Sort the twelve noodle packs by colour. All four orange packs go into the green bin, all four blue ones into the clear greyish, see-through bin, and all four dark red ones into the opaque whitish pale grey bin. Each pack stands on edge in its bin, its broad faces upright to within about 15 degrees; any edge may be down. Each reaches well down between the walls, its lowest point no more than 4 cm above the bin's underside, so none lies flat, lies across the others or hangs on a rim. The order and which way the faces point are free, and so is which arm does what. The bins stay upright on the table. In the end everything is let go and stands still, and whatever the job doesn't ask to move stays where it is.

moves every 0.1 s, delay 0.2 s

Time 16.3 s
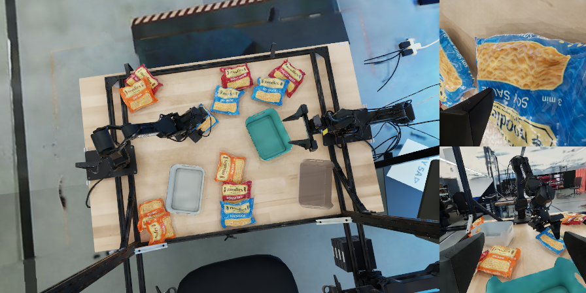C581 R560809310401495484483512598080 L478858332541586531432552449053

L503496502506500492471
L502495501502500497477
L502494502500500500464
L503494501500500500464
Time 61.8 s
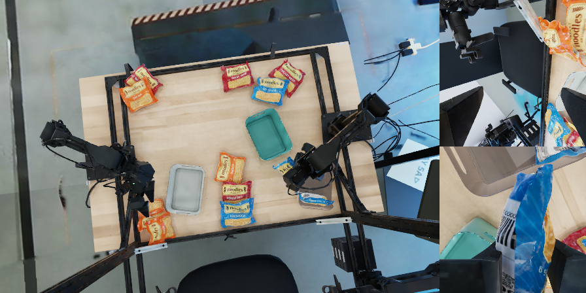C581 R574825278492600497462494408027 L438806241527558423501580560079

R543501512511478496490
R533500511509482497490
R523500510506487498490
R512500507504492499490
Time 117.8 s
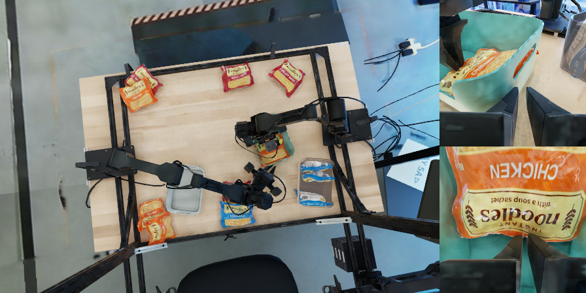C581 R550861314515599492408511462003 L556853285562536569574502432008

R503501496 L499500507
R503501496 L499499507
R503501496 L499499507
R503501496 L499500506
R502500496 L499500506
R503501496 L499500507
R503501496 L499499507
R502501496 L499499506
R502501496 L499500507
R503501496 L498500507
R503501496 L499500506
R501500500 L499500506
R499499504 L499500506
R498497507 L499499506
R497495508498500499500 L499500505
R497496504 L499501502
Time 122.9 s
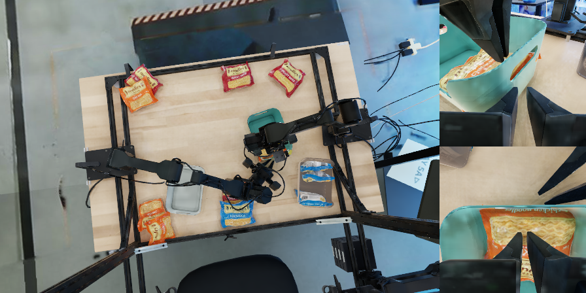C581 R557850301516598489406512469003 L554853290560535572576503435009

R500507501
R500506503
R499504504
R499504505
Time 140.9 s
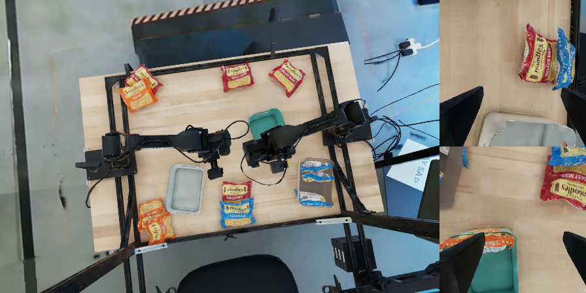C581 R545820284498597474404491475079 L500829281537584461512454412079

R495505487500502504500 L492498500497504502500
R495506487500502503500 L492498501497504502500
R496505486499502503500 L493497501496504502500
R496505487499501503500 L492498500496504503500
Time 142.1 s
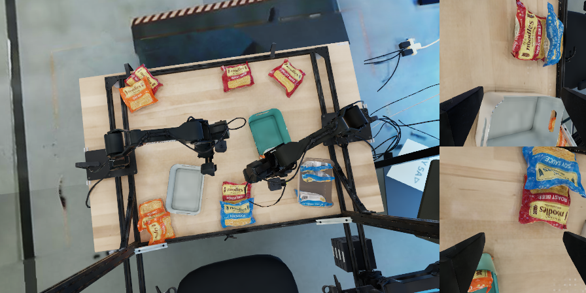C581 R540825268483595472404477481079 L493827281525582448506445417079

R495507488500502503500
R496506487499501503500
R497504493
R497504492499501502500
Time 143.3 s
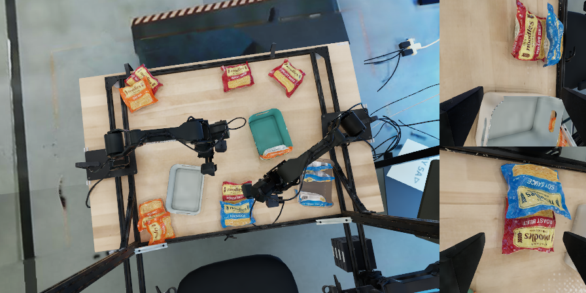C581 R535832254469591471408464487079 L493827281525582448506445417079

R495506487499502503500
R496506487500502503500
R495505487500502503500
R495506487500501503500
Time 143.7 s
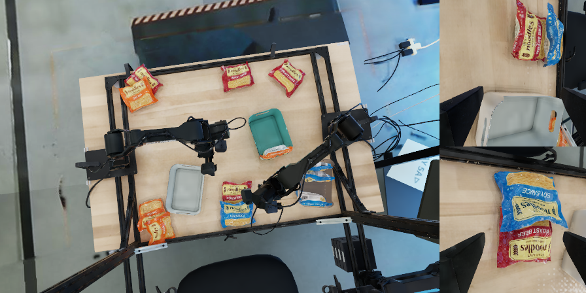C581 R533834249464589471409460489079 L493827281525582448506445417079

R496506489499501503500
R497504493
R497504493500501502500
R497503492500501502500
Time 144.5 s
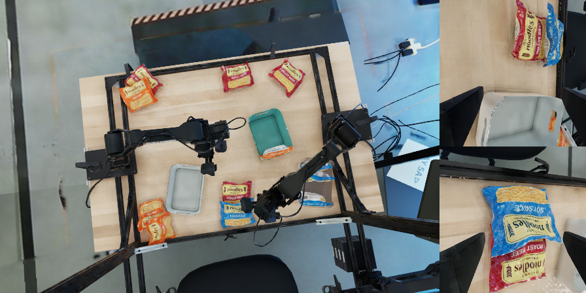C581 R530837241457586472412453491079 L493827281525582448506445417079

R499502494
R498503496500501501500
R498502496
R498502496500501501500
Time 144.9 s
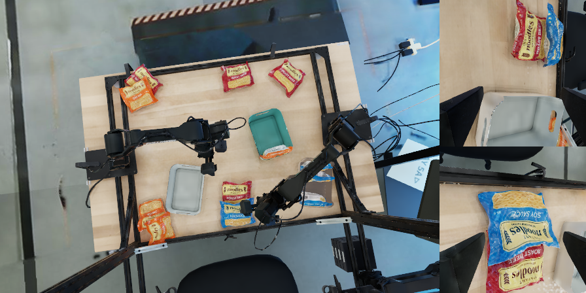C581 R529838238455585472413451492079 L493827281525582448506445417079

R498502496
R498502495499501502500
R499502496
R499502496
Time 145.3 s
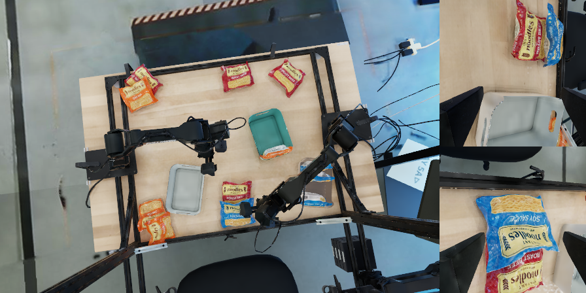C581 R529839236454584472414450493079 L493827281525582448506445417079

R499502496500501501500
R499502495
R498503496
R498502498
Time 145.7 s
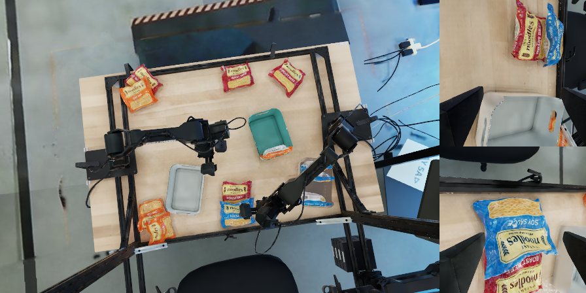C581 R528839235452583472415448494079 L493827281525582448506445417079

hold
hold
hold
hold
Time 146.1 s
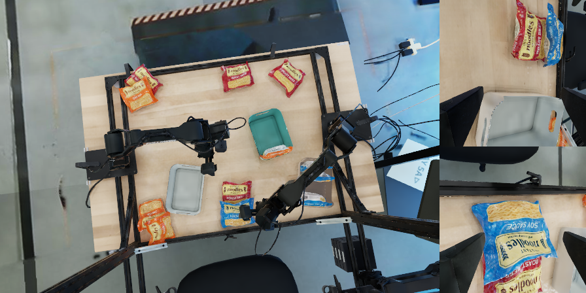C581 R528840234451583472415448494079 L493827281525582448506445417079

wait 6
R501515500500499501500
R502529499500498501500
R502525500
R501521500500498500500
R501524500
R499524500
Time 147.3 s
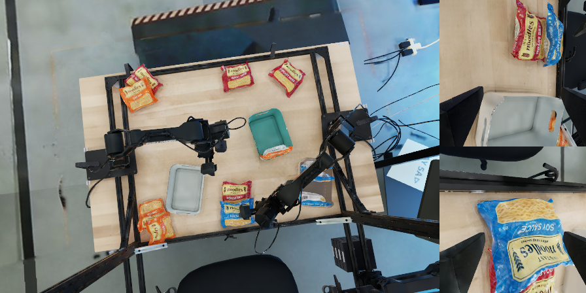C581 R528848234451582472415447493079 L493827281525582448506445417079

R496515499
R490507499
R485505499
R485504498501499494500
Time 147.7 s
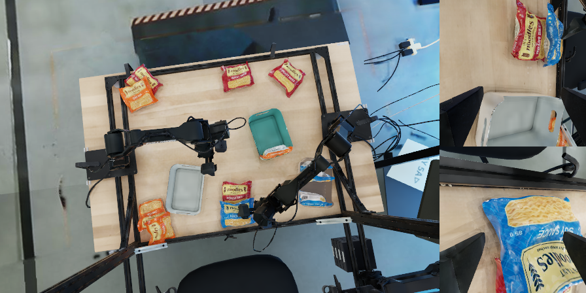C581 R527856234452583471415448493079 L493827281525582448506445417079

R488506498501499487500
R490507498501499482500
R490508499502499480500
R491510500502500482500
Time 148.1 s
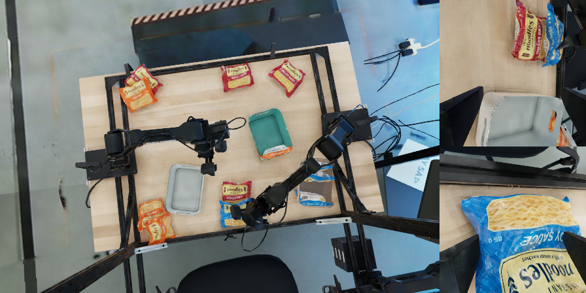C581 R521858233461587471410457492079 L493827281525582448506445417079

R492511500502500484500
R493509500501500492500
R493507501501500499500
R492504500500500510492
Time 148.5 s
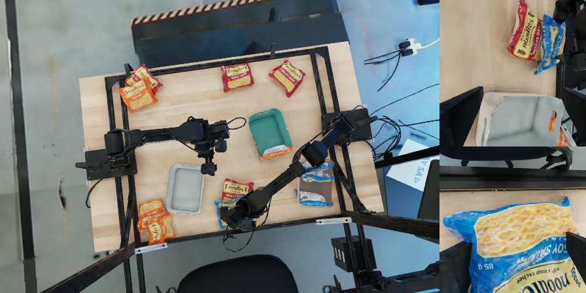C581 R517858232480594471403477492079 L493827281525582448506445417079

R492503502500500516492
R492499501499500520486
R493498500499500519490
R494499500499500518480
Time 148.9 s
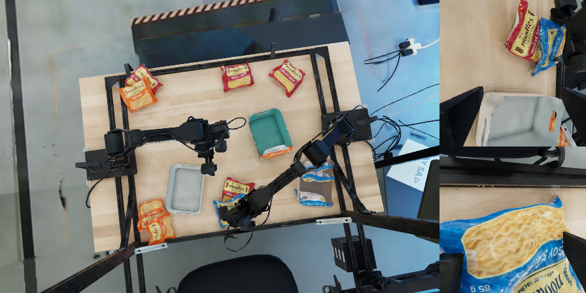C581 R514860232467590471407464492071 L493827281525582448506445417079

R495501501500500517485
R496500501500500517478
R496499501499500517484
R497498501499500511473
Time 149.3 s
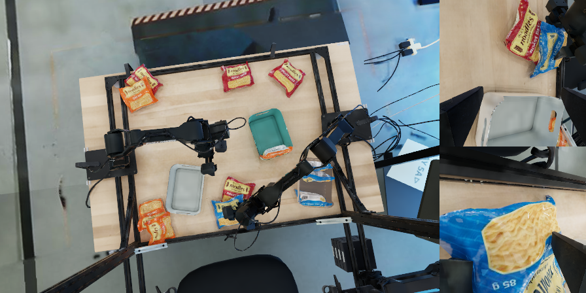C581 R511859232446578469419441493049 L493827281525582448506445417079

R498498501500500505479
R498498501501500501472
R498497500501500500473
R499494500500500500467
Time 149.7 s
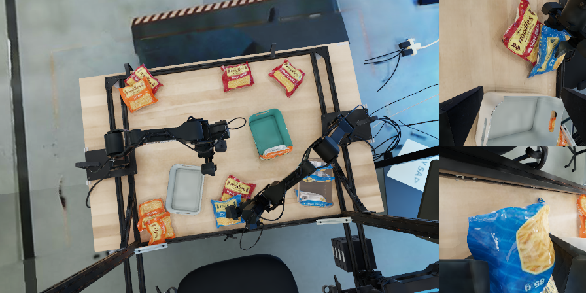C581 R509858232436570468428431493034 L493827281525582448506445417079

R499490500500499500467
R500483500500500500467
R500477499
R500463499
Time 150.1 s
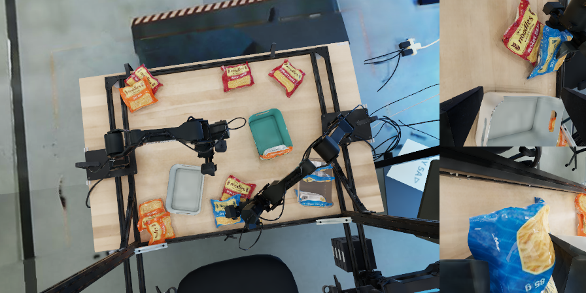C581 R509856233436571469427432493034 L493827281525582448506445417079

R500454499
R500447499
R500449500
R500449500
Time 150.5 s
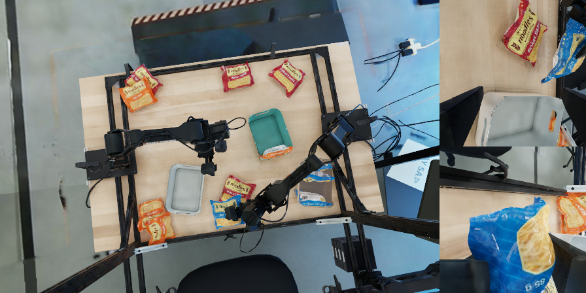C581 R509842232437571469427432492033 L493827281525582448506445417079

R500449500
R500449499
R500449500
R500468500
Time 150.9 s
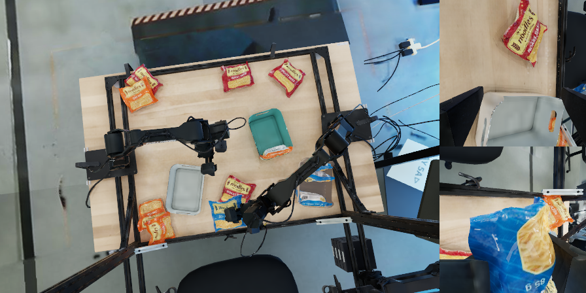C581 R508822232437571469427432492033 L493827281525582448506445417079

R500490500
hold
hold
hold
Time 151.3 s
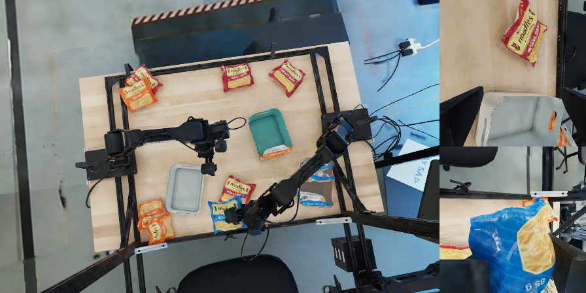C581 R508812231436571469428431492033 L493827281525582448506445417079

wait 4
R501499500
R504500500499501499490
R507500500497502498490
R510500499495504496490
R513501498494505495490
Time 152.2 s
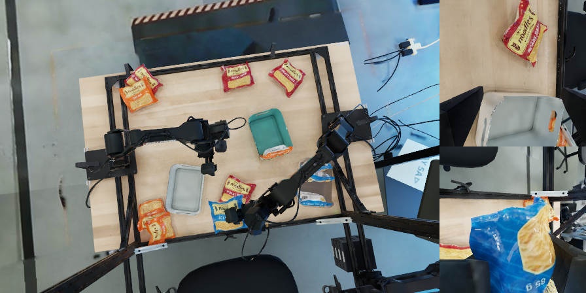C581 R509812232437571469427432494033 L493827281525582448506445417079

R516499498493506494490
R520501498492507493490
R523501499491509492490
R524500499491510491490
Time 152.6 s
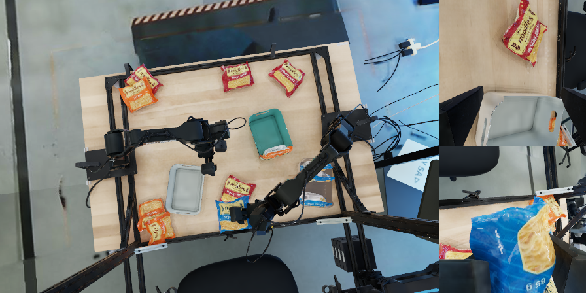C581 R514811231439572468423437505033 L493827281525582448506445417079

R526500500490511490490
R529502501489512489490
R531503501489513488490
R532503502489513487490
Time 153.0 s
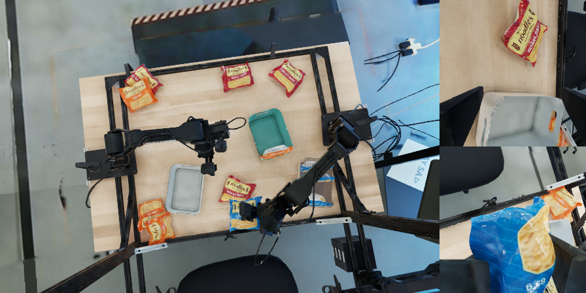C581 R524811231443576467418449525033 L493827281525582448506445417079

R533503504489514487490
R535504505489515487490
R535504507490517487490
R536504508490517486490
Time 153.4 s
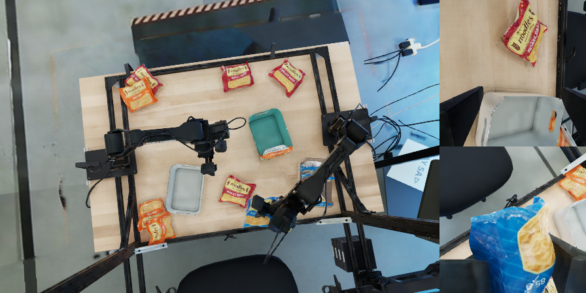C581 R537812232450580466418469547033 L493827281525582448506445417079

R535505509490518486490
R536505510491518486490
R535507511492518486490
R535506512492518487490
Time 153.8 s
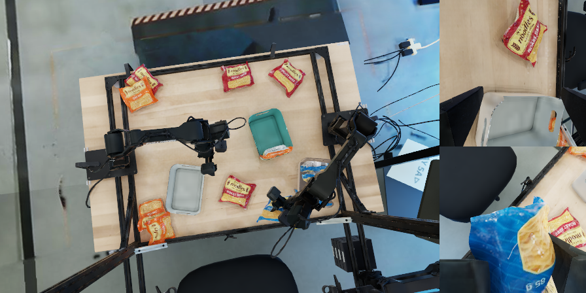C581 R551813235457584467429491570033 L493827281525582448506445417079

R533507513492519487490
R532507514493519487490
R531508514494518487490
R529508515495518488490
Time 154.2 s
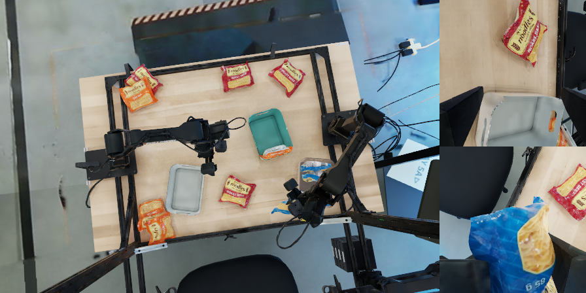C581 R565815240464588469449510586033 L493827281525582448506445417079

R528508515495518489490
R526508515495517489490
R524508515496516490490
R522508515498516491490
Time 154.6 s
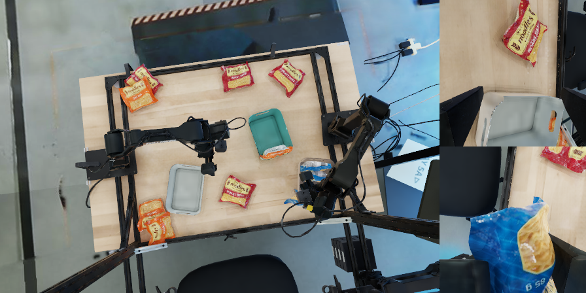C581 R576818246470591471475522594033 L493827281525582448506445417079

R521507513498514492490
R518507513498513493490
R516507512498512493490
R513506510498511494490
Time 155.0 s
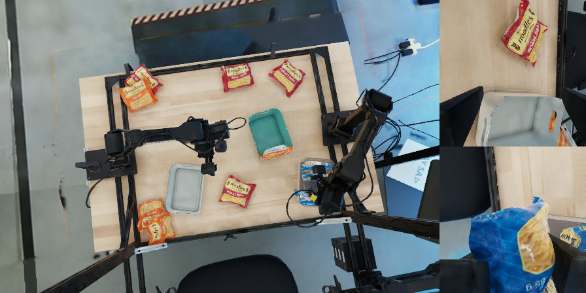C581 R585820252475593473499527596033 L493827281525582448506445417079

R511505509499509495490
R509504507499507496490
R507503505500505497490
R503502503500503499490
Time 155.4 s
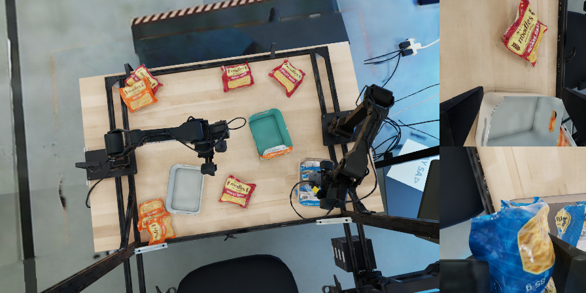C581 R590822256478594475514528595033 L493827281525582448506445417079

hold
hold
hold
hold
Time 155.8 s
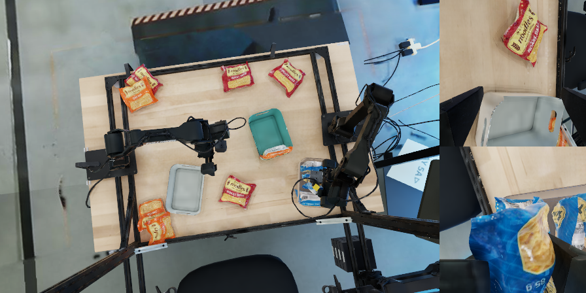C581 R591823257479595476518528594033 L493827281525582448506445417079

hold
R499510499500499500490
R498519498500498500490
R499527499500497500490
R500529499499497500490
R500529500
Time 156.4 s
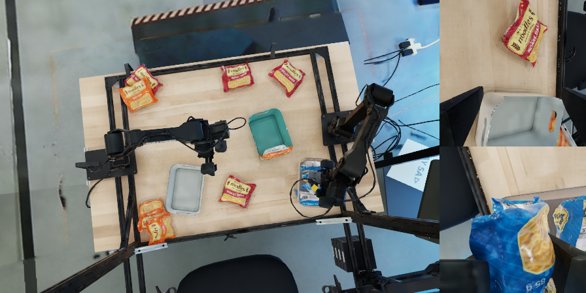C581 R590828257479594475517529594033 L493827281525582448506445417079

R499527500
R500525499
R501523498
R501519497
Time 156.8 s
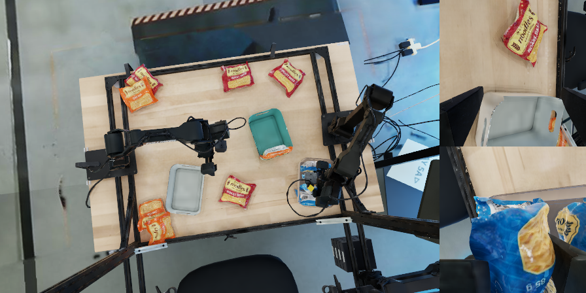C581 R590839257479594474515529594033 L493827281525582448506445417079

R500517497
R500514497
R500513499
R501508499
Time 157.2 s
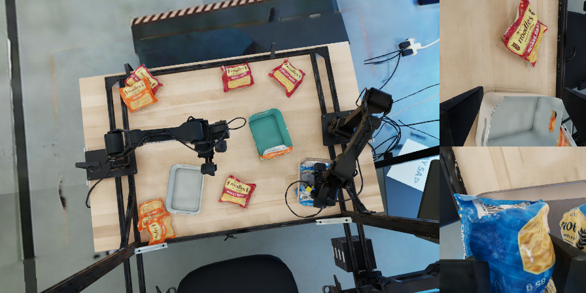C581 R590846256479594474514529595033 L493827281525582448506445417079

R500503500
R500502502501500500518
R500501502501501500518
R501501502500500500516
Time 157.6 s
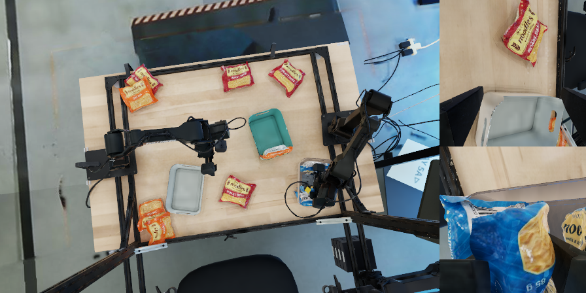C581 R590848256479594474514530594033 L493827281525582448506445417079

R501500502500500500505
R503494503501500500505
R504488504
R504484504500499500505
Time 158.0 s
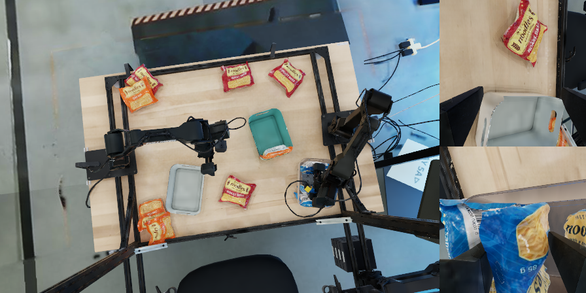C581 R590848256478594474515530594048 L493827281525582448506445417079

R503484504
R503477504
R502469502
R501460501500500500526
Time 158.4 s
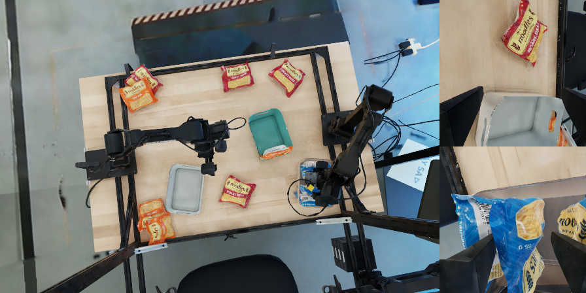C581 R592841258479594474514529595054 L493827281525582448506445417079

R500454500500500500526
R500470500500500500516
R500490501
hold
